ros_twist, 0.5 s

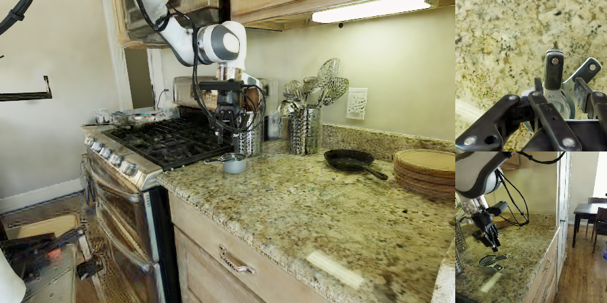R 588 200 117, -19 -14 -97, -59 81 0, 39. Camera 216 -484 341, 46 83 -32, 87 -49 -4

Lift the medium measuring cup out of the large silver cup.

twist: {linear: {x: -0.026, y: -0.011, z: -0.089}, angular: {x: 0.00, y: 0.00, z: -0.02}}
gripper: {position: 0.039}
